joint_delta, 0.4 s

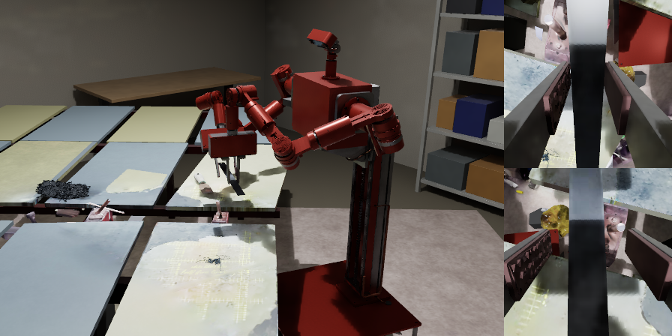R joints 153 -104 -99 -72 37 115 -44, 405 -9 140, 6 56 -83, 99 -10 0, 60. L joints -155 -108 149 -74 -53 117 19, 412 85 150, -1 0 -100, -100 9 1, 26. Camera 946 1738 827, -32 -88 -34, -94 34 0

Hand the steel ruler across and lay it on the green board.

R501500500502502500496440 L500500500500501500500474
